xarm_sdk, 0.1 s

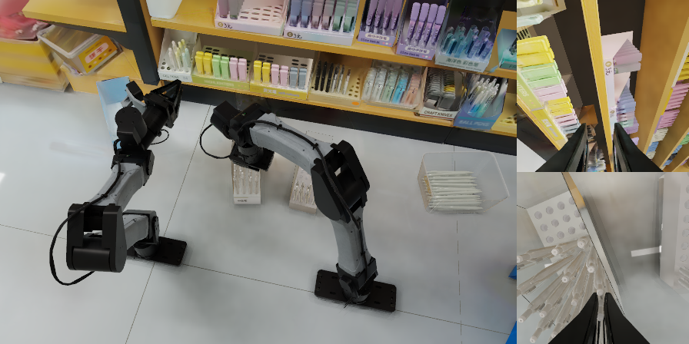R 243 35 135, 26 -4 -97, -15 -99 1, 7. L 329 257 290, 96 -26 12, -15 -9 99, 23. Camera -379 -109 1100, 52 12 -84, 21 -98 0
right.set_servo_cartesian([243.2, 35.4, 135.2, 179.7, -15.1, -8.3])
right.set_gripper_position(62)
left.set_servo_cartesian([328.6, 257.1, 290.2, 83.0, -7.1, 75.4])
left.set_gripper_position(199)

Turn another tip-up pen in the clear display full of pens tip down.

right.set_servo_cartesian([244.7, 37.4, 122.6, 179.8, -15.2, -8.3])
right.set_gripper_position(0)
left.set_servo_cartesian([328.7, 257.1, 290.2, 83.0, -7.1, 75.4])
left.set_gripper_position(204)
